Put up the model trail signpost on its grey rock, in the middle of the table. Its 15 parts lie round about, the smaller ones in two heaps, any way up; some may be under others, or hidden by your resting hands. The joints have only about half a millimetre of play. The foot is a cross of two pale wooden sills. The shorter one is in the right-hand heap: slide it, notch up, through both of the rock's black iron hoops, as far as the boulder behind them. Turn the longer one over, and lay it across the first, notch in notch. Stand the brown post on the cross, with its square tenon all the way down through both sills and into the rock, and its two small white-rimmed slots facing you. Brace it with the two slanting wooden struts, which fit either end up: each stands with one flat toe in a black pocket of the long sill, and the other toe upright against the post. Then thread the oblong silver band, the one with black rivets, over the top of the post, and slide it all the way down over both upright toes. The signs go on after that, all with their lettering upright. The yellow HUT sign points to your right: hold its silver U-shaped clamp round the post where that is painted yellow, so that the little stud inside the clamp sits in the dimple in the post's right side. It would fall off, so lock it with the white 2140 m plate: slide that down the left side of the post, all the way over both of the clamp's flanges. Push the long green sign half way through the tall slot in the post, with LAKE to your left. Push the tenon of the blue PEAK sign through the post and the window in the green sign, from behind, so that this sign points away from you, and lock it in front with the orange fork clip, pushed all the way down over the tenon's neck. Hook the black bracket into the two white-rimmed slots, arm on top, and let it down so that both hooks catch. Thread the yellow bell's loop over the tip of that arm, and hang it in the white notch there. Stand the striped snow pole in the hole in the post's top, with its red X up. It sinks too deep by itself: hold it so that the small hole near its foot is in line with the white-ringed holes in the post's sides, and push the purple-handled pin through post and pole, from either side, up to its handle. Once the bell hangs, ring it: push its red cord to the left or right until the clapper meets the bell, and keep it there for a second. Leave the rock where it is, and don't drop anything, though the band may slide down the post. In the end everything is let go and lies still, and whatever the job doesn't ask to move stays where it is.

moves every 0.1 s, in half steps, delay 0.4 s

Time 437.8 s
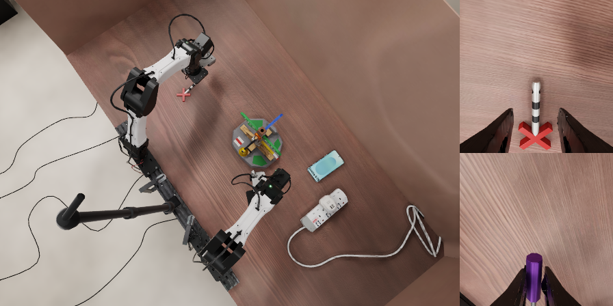C582 R523832250492599491598510518011 L463841376499600500572501431038

R432506536502470502490
R426514540502468502490
R431516550506474500490
R435520556510480495490
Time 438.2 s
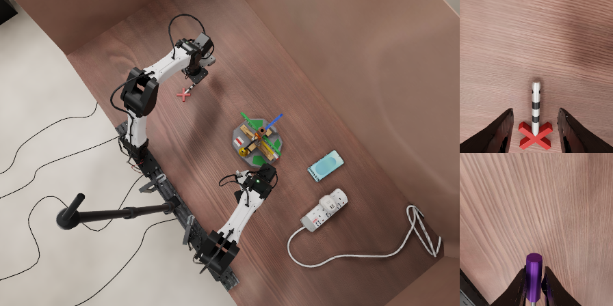C582 R513831250490598485593515534011 L463841376499600500572501431038

R433520562512482495490
R448512543508490498490
R456522543508494500490
R459532554512496499490
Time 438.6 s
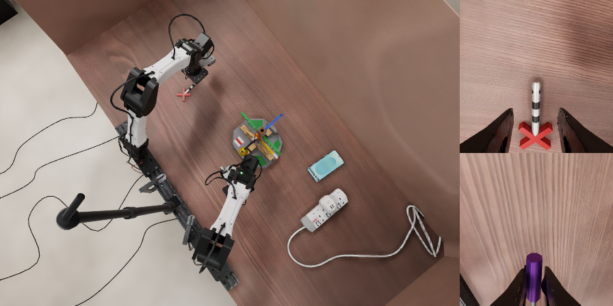C582 R503833257494599485585513551011 L463841376499600500572501431038

R455540561512496499490
R462530538506498502490
R471528528506502504490
R477528527508502504490
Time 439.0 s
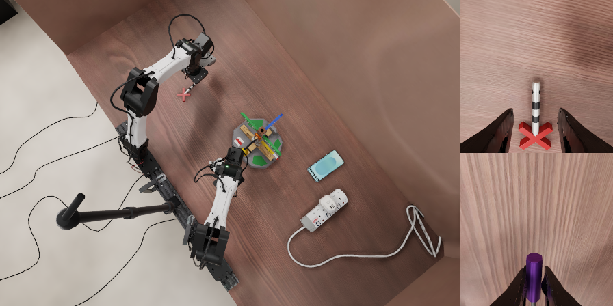C582 R496837265499600490581507559011 L463841376499600500572501431038

R477532525506502504490
R477532517
R479526515504500504490
R480516509
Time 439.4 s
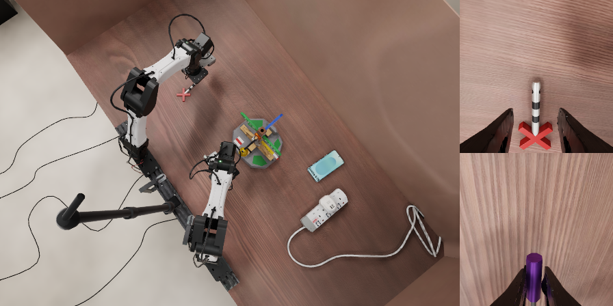C582 R493842273501600495579502561011 L463841376499600500572501431038

R482514507
R482514509
R483518511504502506490
R483518511504502506490
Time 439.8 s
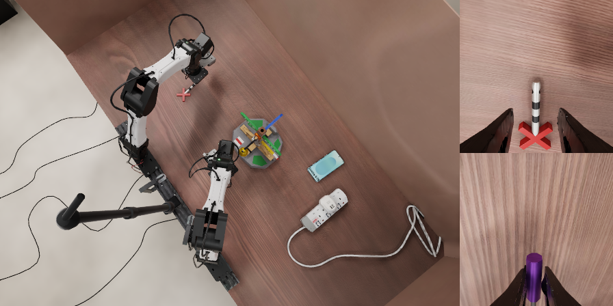C582 R492847276501600498579500561011 L463841376499600500572501431038

R482516509504502506490
R482512505
R482506503
R482504503
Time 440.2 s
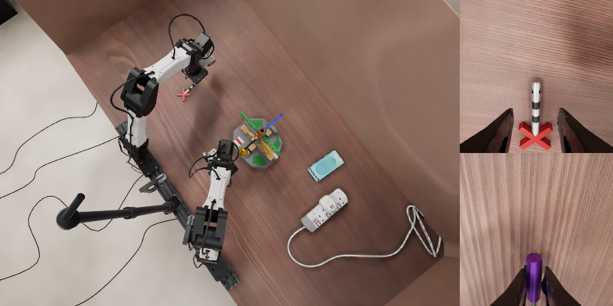C582 R492850277501600499579499561011 L463841376499600500572501431038

R482502503
R482502503
R482502503
R482502503
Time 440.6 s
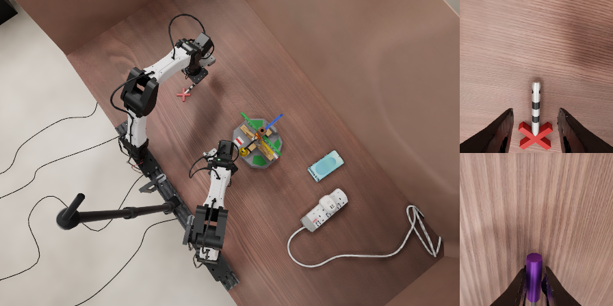C582 R492851277502600500579499561011 L463841376499600500572501431038

R486502503
R492500502
hold
hold
hold
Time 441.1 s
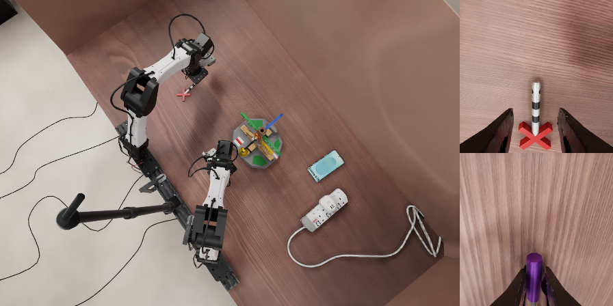C582 R491851278500600501579500561011 L463841376499600500572501431038

hold
R500500500500498498530
R500500500500498498530
R500500500500498498521
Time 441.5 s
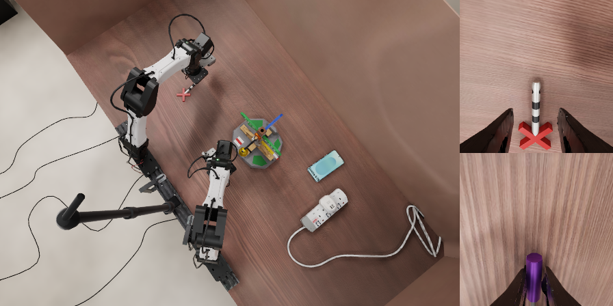C582 R490851278499600501580501560011 L463841376499600500572501431038

hold
hold
hold
hold
hold
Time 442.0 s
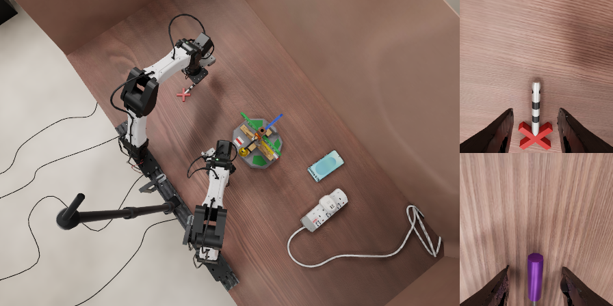C582 R489851278499600501579501561039 L463841376499600500572501431038

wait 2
L500512500
L500524500
L498534498
L491542490
L487544485492500504500
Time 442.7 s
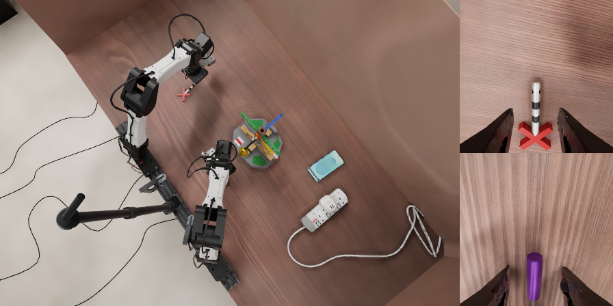C582 R490851278499600501579500561039 L463841376499600500572501431038

L487542485492500504500
L487534485494500504500
L487532485494500504500
L487532485494500504500
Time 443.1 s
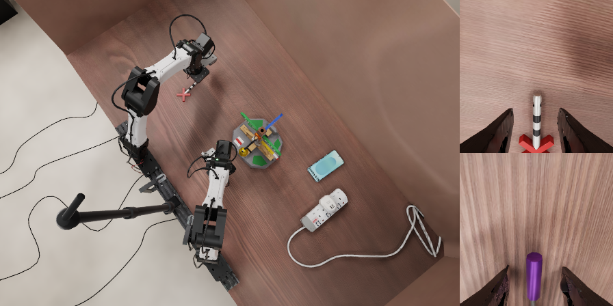C582 R490851278499600501579500561039 L464843378501600503572501431038

L487528485494500504500
L487530483494500504500
L487530485494500504500
L487530485494500504500
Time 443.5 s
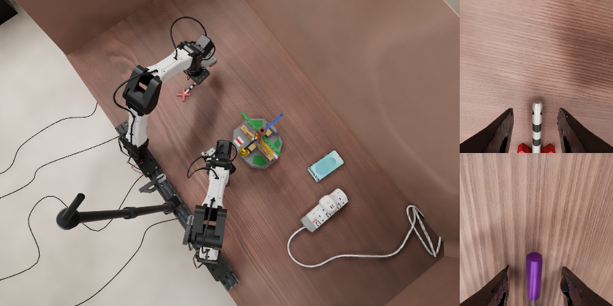C582 R490851278499600501579500561039 L464846379501600503572501431038

L487530483492500504500
L487524483494500504500
L487520485494500504500
L487518485494498504500
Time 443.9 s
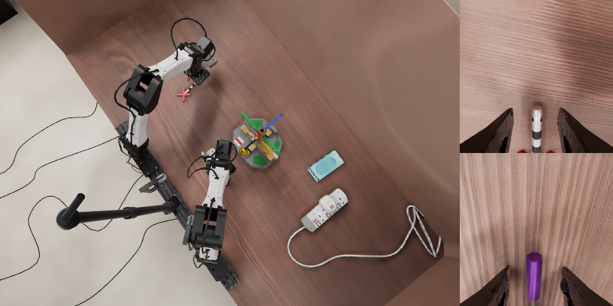C582 R490851278499600501579500561039 L464848379501600503572501430038

L487518485494498504500
L487518485494500504500
L489514489
L494508492
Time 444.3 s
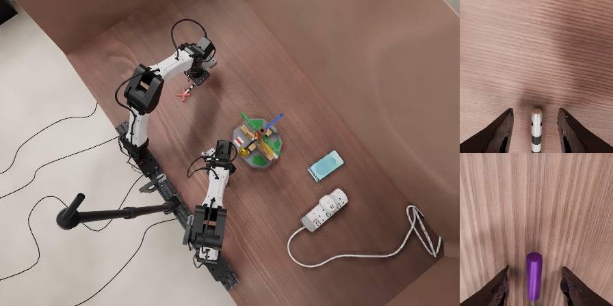C582 R490851278499600501579500561039 L464850378501600502572501430038

L496502498
hold
hold
hold
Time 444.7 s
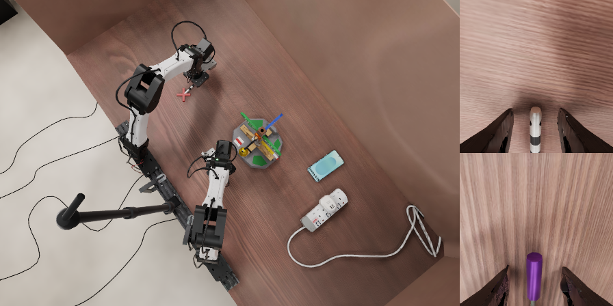C582 R490851278499600501579500561039 L463852377499600500572501430038

L500500500500500500462
L500500500500500500462
L502500498500500500486
L502500498500500500491
L502500498500500500491
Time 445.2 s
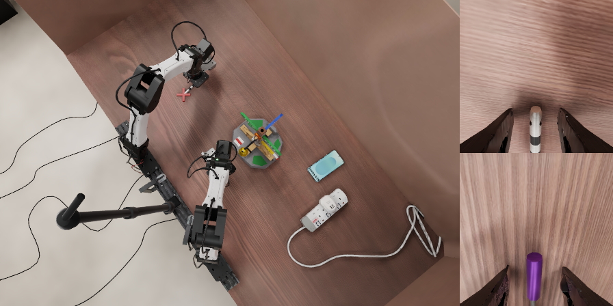C582 R490851278499600501579500561039 L463852377499600500572501431026

L502500498500500500491
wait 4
R503474516508500500500 L515472509506502494491
R504450532516500499500 L527444519511502489491
R504440528514500499500 L529432510509502489491
R503432526512500499500 L532420504509504489491
R503424520510502499500 L541400488505502482491
R503420516510502499500 L551386475503498476491
R504434502512504505500 L554394457496494468491
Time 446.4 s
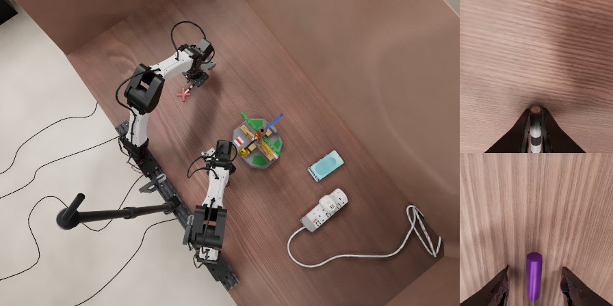C582 R490851278500600501579500561039 L462852377498600500572501431010

R507450488513508511500 L557408443492492466491
R508466471511510517500 L552424429486492467491
R504472466513510523500 L548430419480494469491
R497470476519506525500 L546428419478494467491
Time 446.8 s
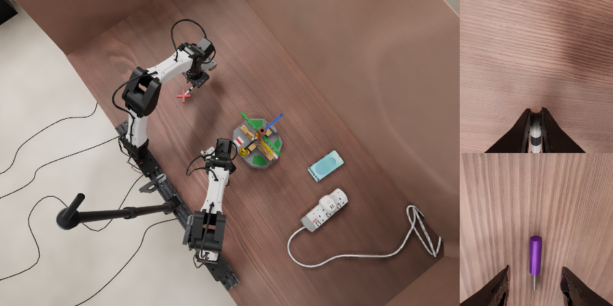C582 R490843278499600501579500561039 L464843372501600496572497431010

R491464488526504527500 L548422423480492465491
R490462507531500522500 L546418421480492465491
R489464515533496520500 L543416417478494467491
R489466521535492518500 L541418418476494467491
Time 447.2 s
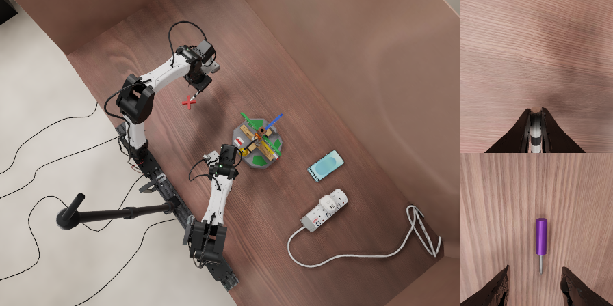C582 R491840273493600505581503558039 L471835363514598489573482434010

R491466521535492516500 L537418416474496469491
R493464520535490514500 L531416414474496469491
R493462522535490512500 L529416412474496469491
R493460520535490510500 L525414412472496469491
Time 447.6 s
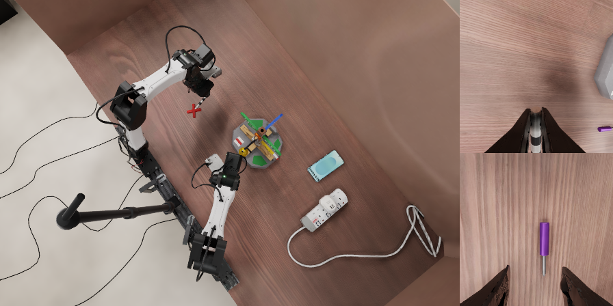C582 R490837274485597519581501559039 L476826352528594481572466440010

R495460518535488510500 L521412411470498472491
R495458516535488510500 L519414411470500472491
R497458516537488508500 L513414409468500472491
R495456514536488506500 L509412407468502474491
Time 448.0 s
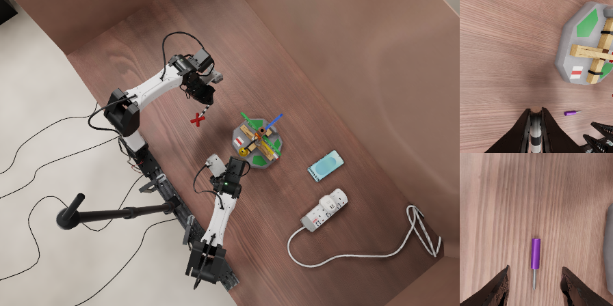C582 R489834277479592535578494562039 L480817341540587471569451447010

R495454512534488506500 L505412408466502474491
R494464508524490507500 L506430434477502479491
R496460508528488504500 L500432432475502479491
R497454510534488502500 L494428426471504482491
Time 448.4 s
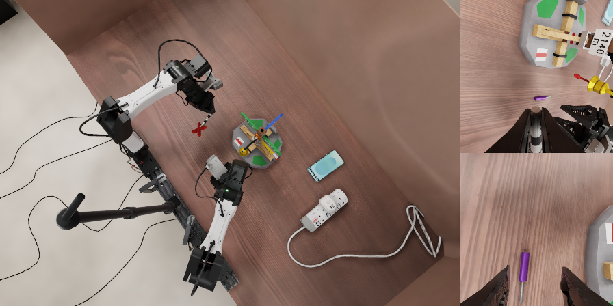C582 R489830281475584549575484565039 L482808329549578460564437455010

R498452508532488502500 L492430428473504481491
R497444510536486502500 L494428434475504479491
R499438516542484502500 L490432436475506481491
R499428518546480499500 L488434437475506483491
